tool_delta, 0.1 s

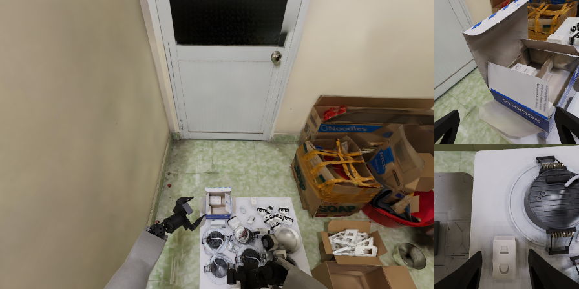R 73 942 142, -54 84 0, 1 1 100, 44. L -87 885 419, 70 28 66, 61 25 -76, 89. Base. Camera 985, 0 75 66, 100 0 0

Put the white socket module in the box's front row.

R499500503500500500501 L500500500 B500500500
